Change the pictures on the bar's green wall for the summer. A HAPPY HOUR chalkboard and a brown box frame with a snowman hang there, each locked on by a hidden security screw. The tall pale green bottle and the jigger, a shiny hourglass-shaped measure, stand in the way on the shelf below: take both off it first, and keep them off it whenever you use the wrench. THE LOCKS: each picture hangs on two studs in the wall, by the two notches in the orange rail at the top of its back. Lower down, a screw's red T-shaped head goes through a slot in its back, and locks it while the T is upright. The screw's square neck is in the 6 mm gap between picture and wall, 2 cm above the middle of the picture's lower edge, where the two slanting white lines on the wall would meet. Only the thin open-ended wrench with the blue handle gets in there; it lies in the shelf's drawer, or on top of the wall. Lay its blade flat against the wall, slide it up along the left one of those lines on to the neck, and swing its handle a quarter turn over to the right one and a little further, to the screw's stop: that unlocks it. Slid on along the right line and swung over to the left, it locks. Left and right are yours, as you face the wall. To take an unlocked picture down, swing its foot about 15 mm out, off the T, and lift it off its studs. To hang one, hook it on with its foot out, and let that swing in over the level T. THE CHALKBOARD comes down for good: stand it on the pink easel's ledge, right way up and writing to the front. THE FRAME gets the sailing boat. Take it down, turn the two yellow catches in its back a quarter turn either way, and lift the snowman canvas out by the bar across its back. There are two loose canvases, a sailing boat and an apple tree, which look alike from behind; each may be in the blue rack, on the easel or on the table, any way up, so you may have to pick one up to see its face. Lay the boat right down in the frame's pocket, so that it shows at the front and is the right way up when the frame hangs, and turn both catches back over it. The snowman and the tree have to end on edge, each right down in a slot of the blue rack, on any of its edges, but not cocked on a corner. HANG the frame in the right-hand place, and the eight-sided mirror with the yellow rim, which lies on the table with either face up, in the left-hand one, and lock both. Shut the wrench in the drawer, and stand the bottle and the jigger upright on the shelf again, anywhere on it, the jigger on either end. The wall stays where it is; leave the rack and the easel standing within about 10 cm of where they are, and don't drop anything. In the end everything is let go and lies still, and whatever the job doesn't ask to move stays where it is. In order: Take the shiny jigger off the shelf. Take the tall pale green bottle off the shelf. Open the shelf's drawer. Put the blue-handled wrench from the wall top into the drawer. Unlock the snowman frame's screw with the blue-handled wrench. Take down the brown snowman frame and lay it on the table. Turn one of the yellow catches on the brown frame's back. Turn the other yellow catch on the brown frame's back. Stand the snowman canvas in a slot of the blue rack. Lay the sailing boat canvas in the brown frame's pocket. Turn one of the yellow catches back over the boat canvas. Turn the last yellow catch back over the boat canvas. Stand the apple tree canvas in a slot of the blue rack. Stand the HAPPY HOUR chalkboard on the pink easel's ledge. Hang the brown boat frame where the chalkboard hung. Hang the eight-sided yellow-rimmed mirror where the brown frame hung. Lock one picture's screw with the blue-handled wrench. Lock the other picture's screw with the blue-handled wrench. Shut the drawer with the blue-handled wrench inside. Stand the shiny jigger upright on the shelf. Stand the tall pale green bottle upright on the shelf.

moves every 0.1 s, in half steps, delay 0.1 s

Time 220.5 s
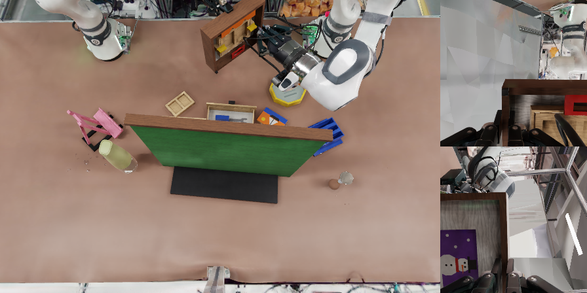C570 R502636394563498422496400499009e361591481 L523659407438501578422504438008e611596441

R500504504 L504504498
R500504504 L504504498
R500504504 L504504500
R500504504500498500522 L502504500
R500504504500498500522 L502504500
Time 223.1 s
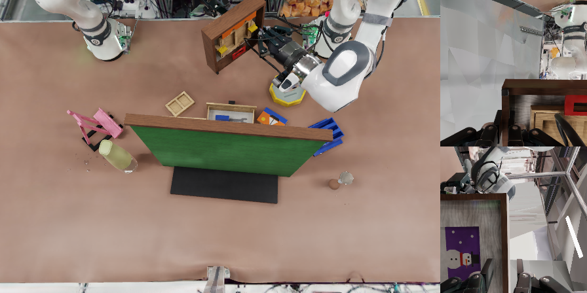C570 R499637398565498424497400499031e358592485 L523660407438501578422504438008e611596440

R474502532
R478502528
R480502526
R482502524
R482502524
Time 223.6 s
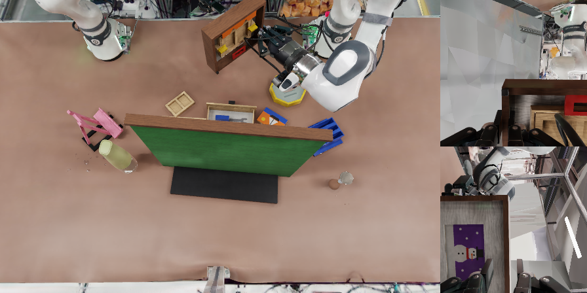C570 R496637402565498424496400500031e354593489 L523660407438501578422504438008e611596440

R486502522
R490502518
R492502514
R496502510
R496502510
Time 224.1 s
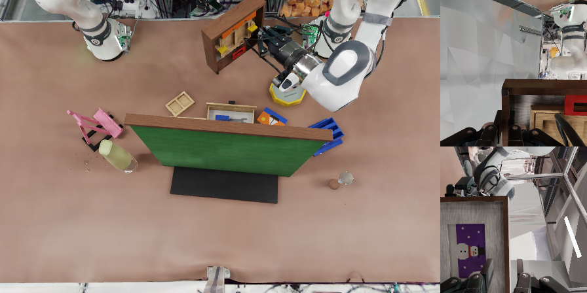C570 R494637404565498424496400499031e353593490 L523660407438501578422504438008e611596440

R498502510
R498500506
hold
hold
hold
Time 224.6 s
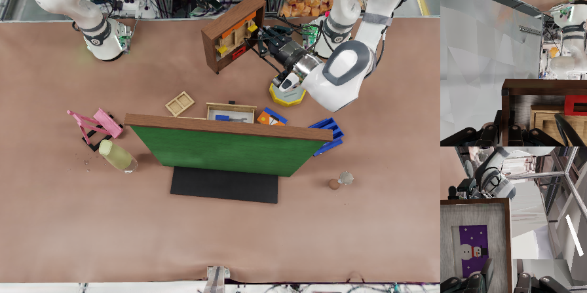C570 R494637405564499423496400498031e352594491 L523660407438501578422504438008e611596440

hold
hold
hold
hold
hold
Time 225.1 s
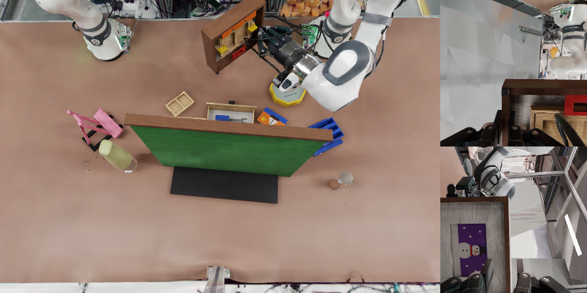C570 R494637405563498423496400499031e351594492 L523660407438501578422504438008e611596440

R472502534
R442504570
R400506567514514494500
R366506551524524488500
R350506501536538480500 L494546514474510492492
R350510461544544476500 L488594528450518482492
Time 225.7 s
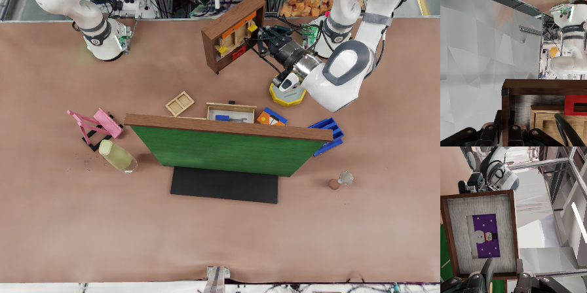C570 R482640412556505417493401490031e342598499 L523660407437502578422504437008e611596441

R356516431552550474500 L484634544426530474492
R366522419556550472500 L482648550416536471492
R373524417558552472500 L484648552412540471492
R380526419558552472500 L490648550412540473492
R382524421558550472500 L496648548412540473492
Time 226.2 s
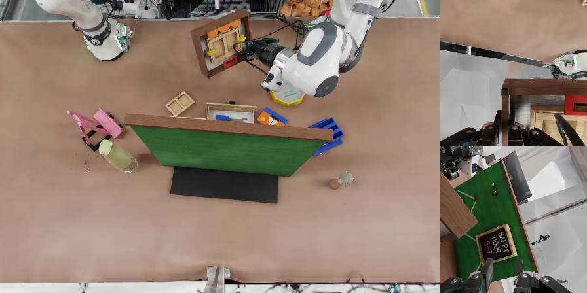C570 R452645398523532408465415462031e330604505 L517688414456551574412492453008e609594447

R384522421556550472500 L500648546412540473492
R386518419556552472500 L502648542412540471492
R388512419556552472500 L502646540412540471492
R389508417556552472500 L498642538414538471492
R391508413556554472500 L494638536416538471492
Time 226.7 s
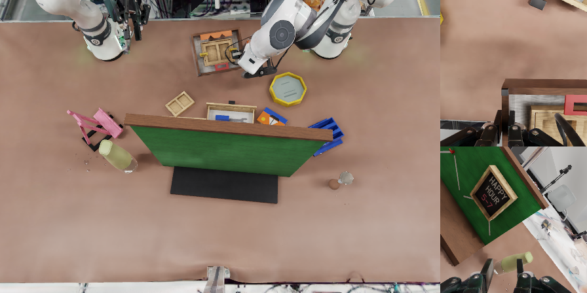C570 R429651385502560420438438452031e327604501 L515715422481587545403490477008e606593455

R391508407556556472500 L492628530426534474492
R393512399556556474500 L486622524436530478492
R395514391556558476500 L482610514458522486492
R395516387558558478500 L480602504474516492492
R431508406540542486500 L480594496488512496492e422534458
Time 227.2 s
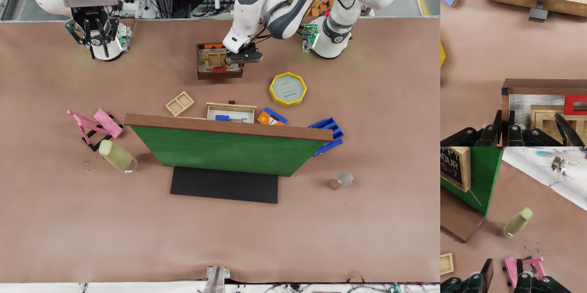C570 R403656372494588453411474462031e328601495 L515739428500600503400500496008e599594457

R468498428522526496500 L482590490494508498492e422536460
R496494450508512502500 L484572490496506498492
R506492468502506504500 L484556492496508498492
R502490474500506504500 L484542492496506498492
R500488476500506502500 L482534490496506498492
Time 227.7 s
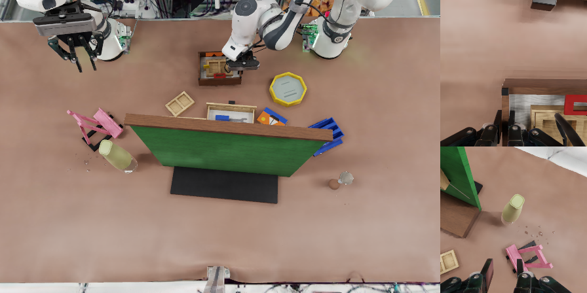C570 R399658366493593463407480468031e333597489 L515750429500600503400500497008e591598452

R500490478 L482528490496506498492
R502494480 L480524490496506498492
R500500486 L480522492496506498492
R500502492 L480520492496506498492
L480518492496506498492
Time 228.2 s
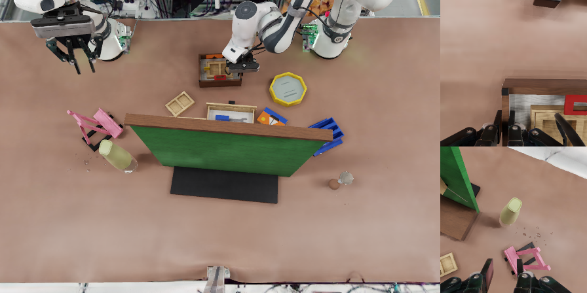C570 R399656363491593464407479470031e335595487 L516753428501600503400501497008e589599451

L480516492496506498492
R498498506 L478514490496506498492
R498498506 L478514490496506498492
R498498506 L480514490496506498518
R498498506 L482514494496506498518
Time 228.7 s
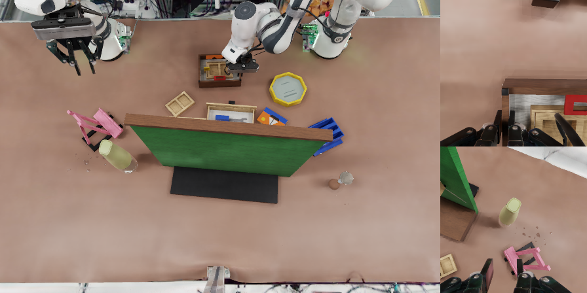C570 R400656363491593464407479471031e336595486 L515753428501600502400501498008e588600450

R498498506 L488512496498504498518
R498498506 L496508500500502498508
R498498506 L504506500
R498498506 L506504502
R498500504 L506502500
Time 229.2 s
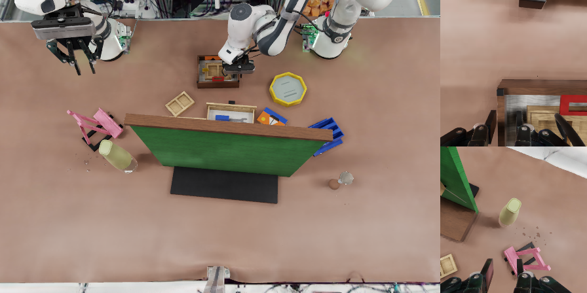C570 R400656363491593464407479471031e336595486 L512755427501600501400501499026e585601449

R498502504 L506500500
R498504504 L504498500
R498506504 L504498500
R500506502 L504498500
R500504502 L504498500
L504498500
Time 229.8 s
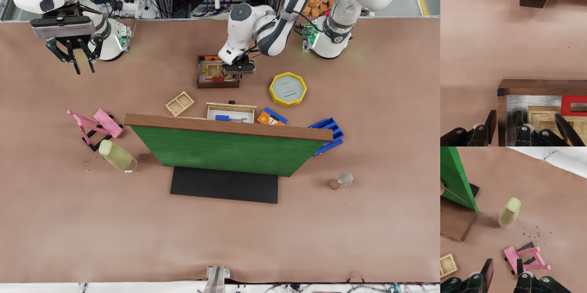C570 R399656363491593464407480471031e336595487 L513755427501600501400501499026e585601449

L504498500
L504498500
hold
hold
hold
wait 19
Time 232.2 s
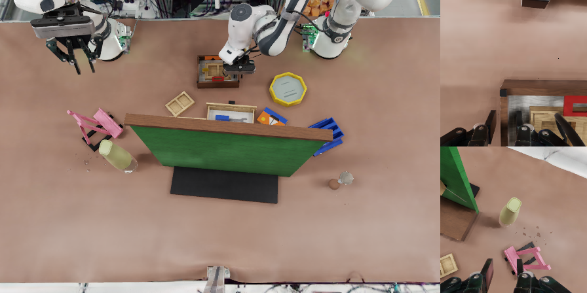C570 R399656363491593463407480470031e335595487 L513755427502600501400502500026e586601450

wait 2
L498482500
L498464500
L496444500500506500500
L494430502500512502500
L490426506500532502500
L486426512502550502500
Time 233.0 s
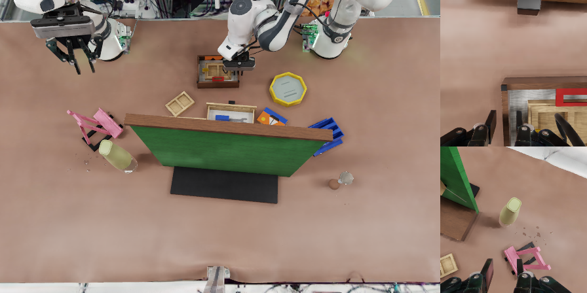C570 R399656363491593463407480470031e335595487 L513748427502600500400502505026e590598452

L482444518504580502500
L476462522504600502500
L468476524504614502500
L464486524506620502500
L460488524506622500500
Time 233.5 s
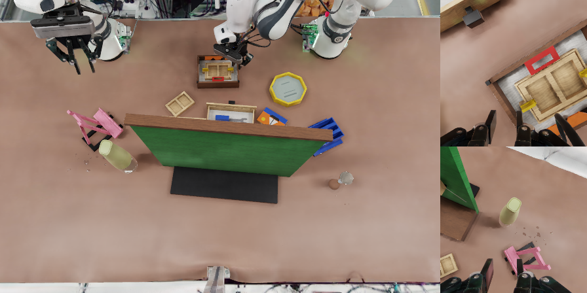C570 R399656363491593463407480470031e335595487 L511739429501600498420502560026e596595456

L458486522504624500500
L456492520504620502500
L456498520504616502500
L464522514504578500500
L470544508504544500500
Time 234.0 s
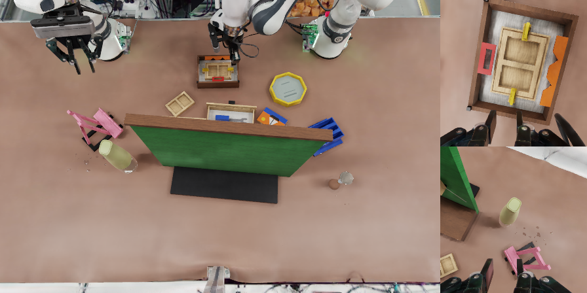C570 R399656363491593463407480470031e335595487 L507736434500600499491501600026e596595456

L474544502504520500500e452522480
L472542500504508500500e454520480
L470532498
L468524502
L466518502
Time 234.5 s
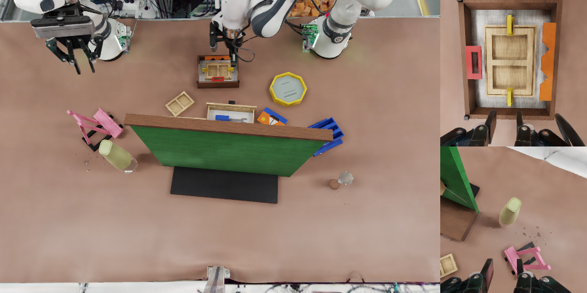C570 R399656363491593463407480470031e335595487 L508739434501600499499501600026e593596455

L466518502
L472518502
L480516504
L490512502
L496504502
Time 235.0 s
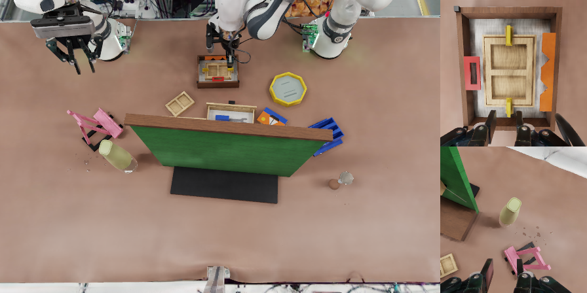C570 R399656363491593463407480470031e335595487 L504742434500600500500500600026e590598454

hold
L504492502
L504492502
L506492502
L506492502
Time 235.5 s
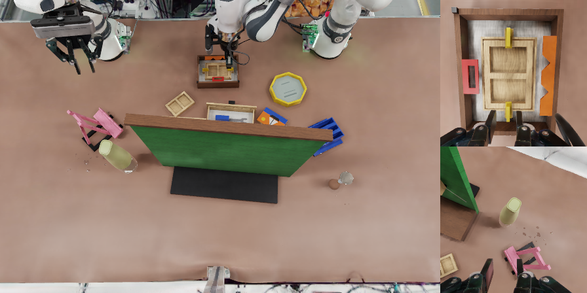C570 R399656363491593463407480470031e335595487 L503743434500600501499499600026e589598453

L506492502
L506492502
L506492502
L506494502
L508496502
L508498502
L508500502
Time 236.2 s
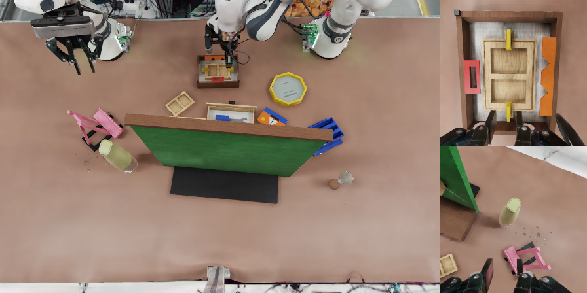C570 R399656363491593463407480470031e335595487 L503742434500600500499500600026e590598454

L506500502
hold
hold
hold
hold
